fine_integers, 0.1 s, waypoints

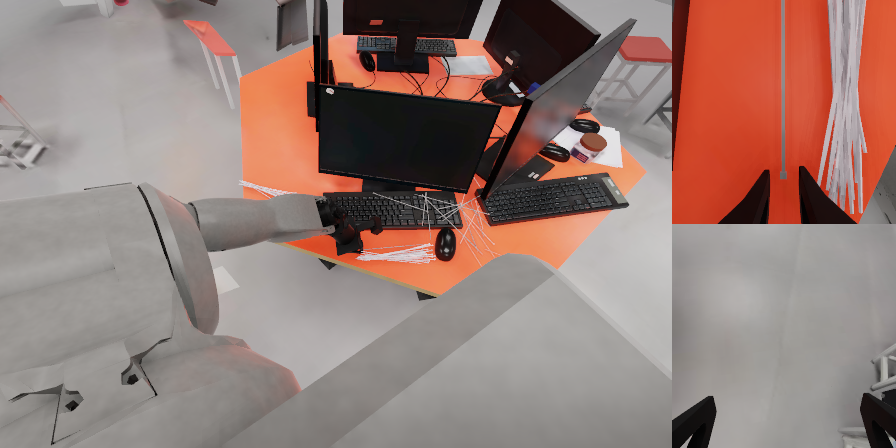R 594 -289 151, 78 -8 -63, 0 -99 13, 89. L 398 454 14, 41 -21 -89, -45 -89 0, 18. Base. Head 58 58. Camera 80 82 875, 30 47 -83, 84 -54 0
59413,-28926,15132,27311,860,12997,8943,39773,45422,1395,28697,-6826,6999,1816,0,0,0,10197,10038

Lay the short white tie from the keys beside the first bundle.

59412,-28930,15090,27313,841,13007,8926,39791,45242,2439,28757,-6667,6802,1918,0,0,-5,10196,10040
